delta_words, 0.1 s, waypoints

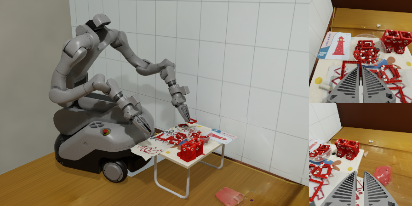R -36 728 1538, 66 67 -35, -47 0 -88, 20. L 213 763 1778, 38 81 -45, -68 -8 -73, 7. Camera 868, 0 34 94, 100 0 0

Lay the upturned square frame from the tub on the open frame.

R right 1 tipaway 0 open 1 L left 26 down 32 away 84 tipaway 1 cw 3 tipright 1 close 5
